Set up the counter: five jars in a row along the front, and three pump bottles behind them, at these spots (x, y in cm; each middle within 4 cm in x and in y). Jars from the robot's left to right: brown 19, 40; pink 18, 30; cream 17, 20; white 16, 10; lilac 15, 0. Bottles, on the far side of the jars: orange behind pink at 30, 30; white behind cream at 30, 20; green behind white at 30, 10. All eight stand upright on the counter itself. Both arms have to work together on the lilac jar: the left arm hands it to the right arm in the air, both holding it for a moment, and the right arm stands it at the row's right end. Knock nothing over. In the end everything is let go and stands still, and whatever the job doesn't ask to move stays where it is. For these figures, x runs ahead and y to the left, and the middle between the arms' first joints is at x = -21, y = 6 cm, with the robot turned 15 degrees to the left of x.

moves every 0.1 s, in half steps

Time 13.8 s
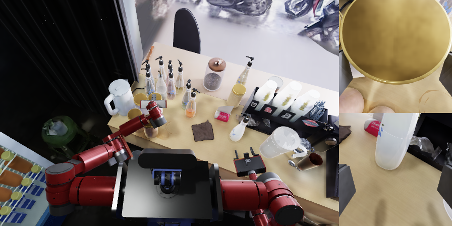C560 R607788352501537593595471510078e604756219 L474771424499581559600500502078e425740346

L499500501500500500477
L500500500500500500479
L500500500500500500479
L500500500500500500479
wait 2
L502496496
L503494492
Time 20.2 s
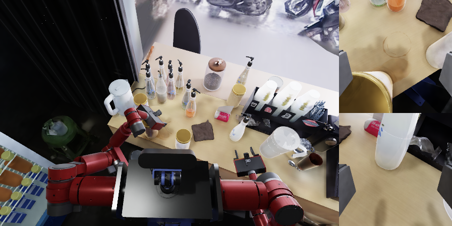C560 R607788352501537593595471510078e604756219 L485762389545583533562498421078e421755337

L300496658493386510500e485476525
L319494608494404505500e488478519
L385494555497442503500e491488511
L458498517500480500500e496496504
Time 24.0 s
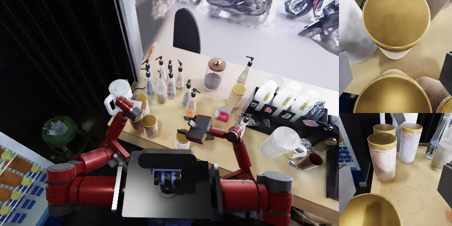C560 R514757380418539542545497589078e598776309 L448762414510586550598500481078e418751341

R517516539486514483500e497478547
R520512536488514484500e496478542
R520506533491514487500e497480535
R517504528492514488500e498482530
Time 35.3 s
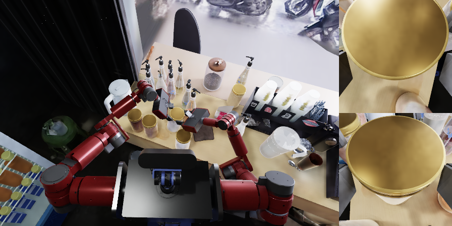C560 R514765395431556546558506581077e595768322 L500762399550587495490500401078e420717355

L480488502
L480488502
L462476500
L445464499500498497500e457526507
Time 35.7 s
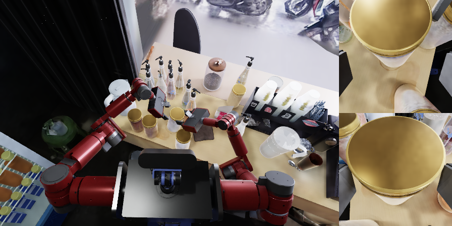C560 R514766395431556546558506581077e595768322 L493757399550586495490500401078e414718357

L440460506502494493500e453530505
L446460509499492490500
L450462517499488487500
L457464521499486484500
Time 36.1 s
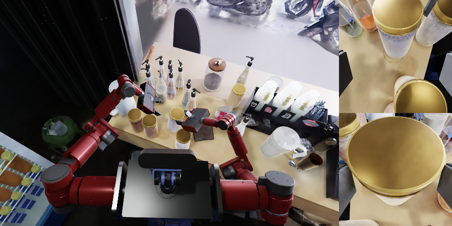C560 R514766395431556546558506581077e595768322 L482748401558582498497500400078e405723357

L474484513500492492500
L491498505
hold
hold
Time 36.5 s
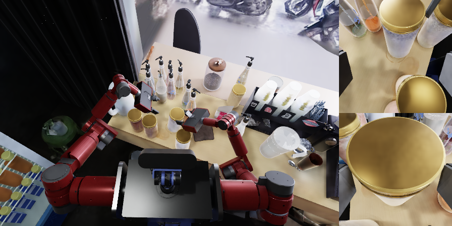C560 R514766395431556546558506581077e595768322 L480747402560580500499500400078e401725357

hold
L480488508499492499500e492502500
L428458529499472499500e472508499
L365428546499450499500e453514497
L316414551499432496500e441516492
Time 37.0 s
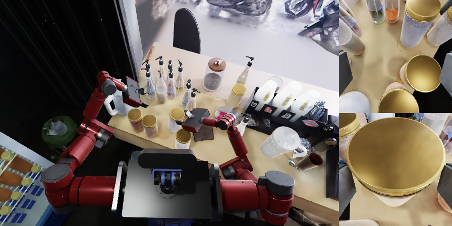C560 R514766395431556546558506581077e595768322 L458736409558580515528498404078e395726357

L296418542500422492500e438518489
L315436522502428490500e448516488
L381462507502454493500e468510492
L456486503500484497500e486502497
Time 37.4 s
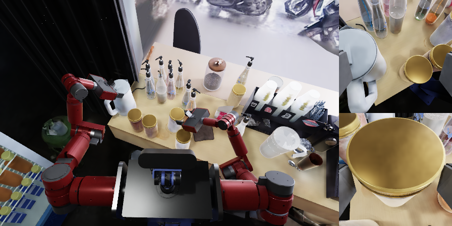C560 R514766395431556546558506581077e596768322 L427725413550577539565496424078e386729355

L493498501
hold
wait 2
R509496495e503502497
R533486486e509508492
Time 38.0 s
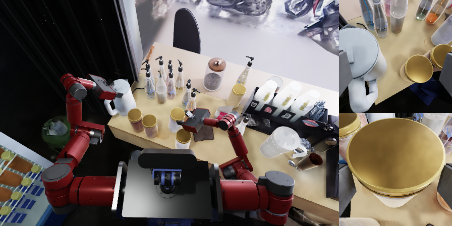C560 R516765394431556546558506581077e596768322 L426725413550577539565496424078e385729355

R563474474501502499490e515514484
R589468464503506497490e519518477
R603470456504508496490e522520471
R608476451504510496490e522520468
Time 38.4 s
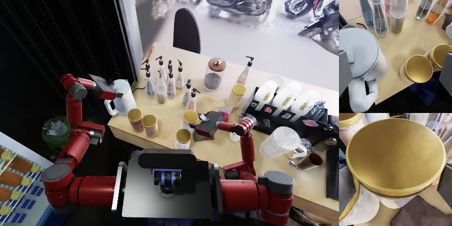C560 R536758385434557550562503579077e600772317 L426725413550577539565496424078e385729355

R601484453503512494490e519518471
R581492460503510494490e515512478
R549494476502506496490e510508488
R517498492e504502496
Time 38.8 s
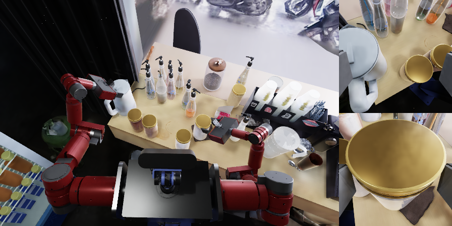C560 R551757378440559554566500575077e603775313 L426725413550577539565496424078e385729355

hold
hold
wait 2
R502504496503496500490e509504492
R499512484506490497490e535506479
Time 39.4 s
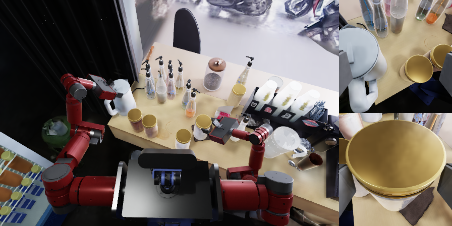C560 R550757377438558554564498576077e606775311 L426725413550577539565496424078e385729355

R500526467504482496490e562506464
R503538451504474496490e583504448
R505544438503472497490e594498437
R505546429497474500490e594490434
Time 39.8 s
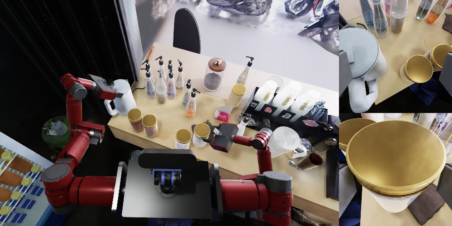C560 R549763366429556542548495588076e622775301 L426725413550577539565496424078e385729355

R505542432493478501490e584484438
R509534445491484503490e565482450
R507522466494492503490e539488466
R505512487e516494485
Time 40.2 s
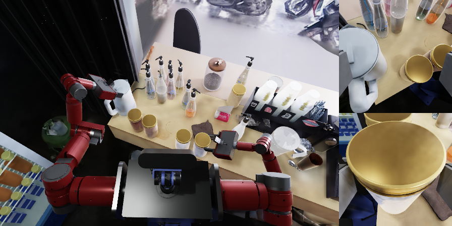C560 R550769356424556533539500592076e634772292 L426725413550577539565496424078e385729355

R502504496
hold
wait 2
R490504504
R480510508
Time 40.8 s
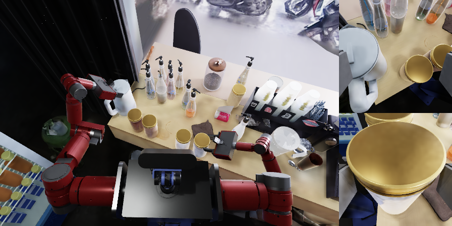C560 R549770356424556533539500592076e634772292 L426725413550577539565496424078e385729355

R476510509
R488508505
R501506499
R507506496
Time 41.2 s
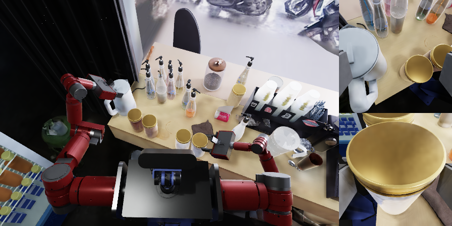C560 R547772357424556532539500592076e632773292 L426725413550577539565496424078e385729355

R510504496
R509504497500500500514
R507504496
R512506495
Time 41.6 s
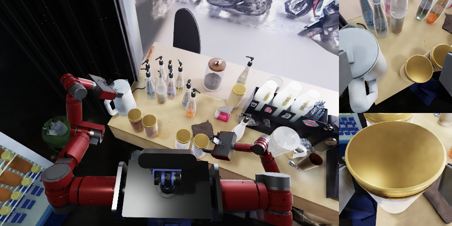C560 R549772356423556532539500592079e634773290 L426725413550577539565496424078e385729355

R513506496
R512502495
R512500495
R513496496501502501500
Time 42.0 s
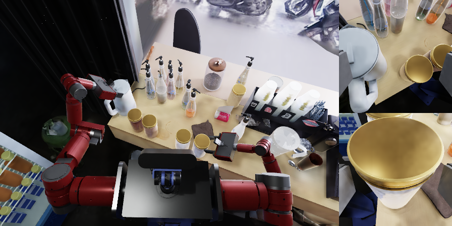C560 R552772355423555533539500592078e635773286 L426725413550577539565496424078e385729355

R513494499
R517490498505508512500
R520482498511514523500
R516490491508516523500
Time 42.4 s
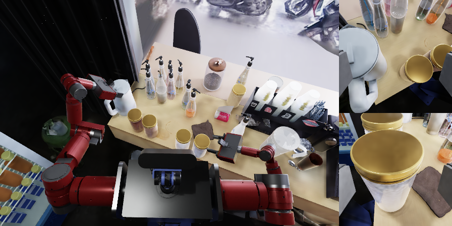C560 R555769355421544542546499589078e634774274 L426725413550577539565496424078e385729355

R515494489509516522500
R513492491512516522500
R510494490509516522500
R509494492509514522500
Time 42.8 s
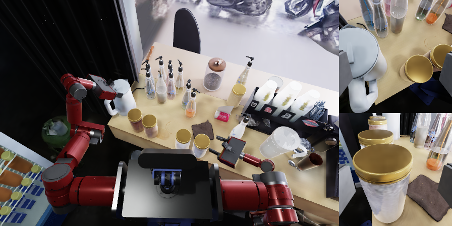C560 R558766354421526555557498582078e625774255 L426725413550577539565496424078e385729355

R509494492512516522500
R509494492512516522500
R509494492512516522500
R504496496507510513500
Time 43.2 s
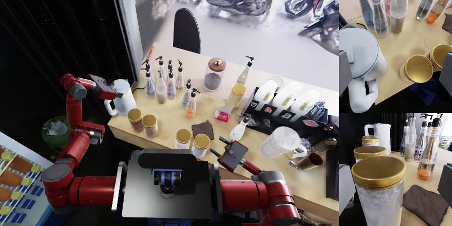C560 R560764353425508565566499576078e612773242 L426725413550577539565496424078e385729355

hold
hold
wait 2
R498496504e501502504
R498482513506500503500e505506512
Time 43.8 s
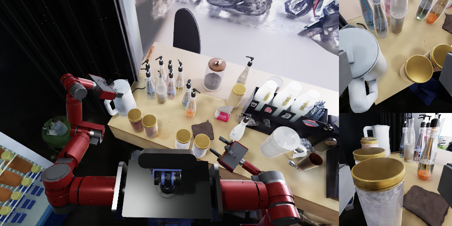C560 R560763354425507566566500575078e611774242 L426725413550577539565496424078e385729355

R495460524514502509500e505508520
R492444532517504512500e506512530
R493430539518504516500e510516540
R494418546521504519500e511518550
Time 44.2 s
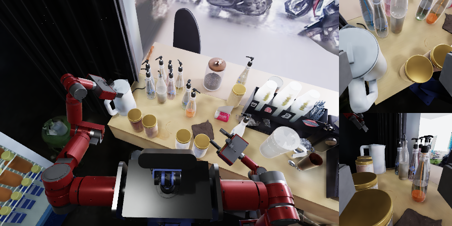C560 R559749362428490568569498572078e612776249 L426725413550577539565496424078e385729355

R494412549520506522500e511518558
R497410552519506523500e512516563
R497414555516506523500e514514571
R498420559512508522500e514510577
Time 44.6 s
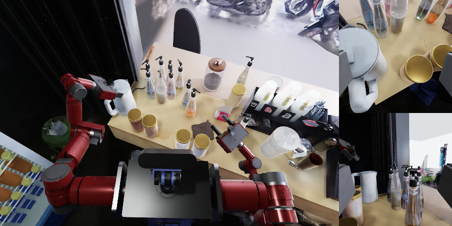C560 R559730374436468570574502568078e615779263 L426725413550577539565496424078e385729355

R493432563508506520500e516506581
R488444566502506517500e514502585
R482460569495506513500e512496587
R473476571491504505500e514492588
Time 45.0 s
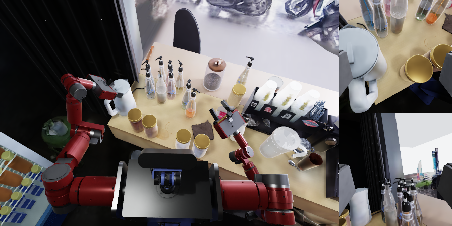C560 R557721390445462575577512563078e618779281 L426725413550577539565496424078e385729355

R463496572486502499500e514486588
R459512571482502495500e513480584
R454528565479502489500e510476581
R450542558478500482500e509472577
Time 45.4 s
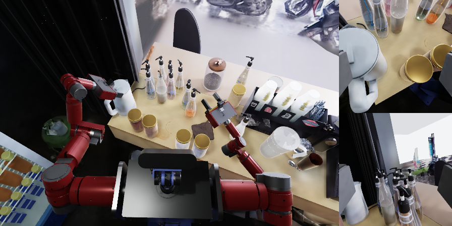C560 R548726406445478581579518558078e621775299 L426725413550577539565496424078e385729355

R451552553478500477500e509468574
R457560545477500475500e509466568
R463566537477500472500e509464563
R472566529478500471500e508464555
